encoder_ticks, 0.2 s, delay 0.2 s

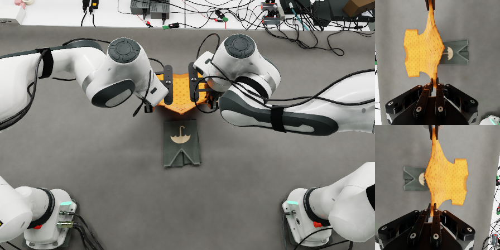R joints 44 -2 5 -126 -5 133 -40, 370 -98 278, 15 9 -98, 98 6 16, 11. L joints -37 -5 -13 -129 5 132 34, 357 112 272, 15 -6 -99, -99 -4 -15, 12. Camera -49 4 1023, 39 -3 -92, -1 -100 3
2544,2022,2110,615,1992,3558,1589,11,1624,1987,1899,579,2108,3553,2432,12

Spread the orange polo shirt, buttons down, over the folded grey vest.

2573,1932,2140,488,2002,3595,1645,0,1590,1896,1865,462,2086,3588,2370,0
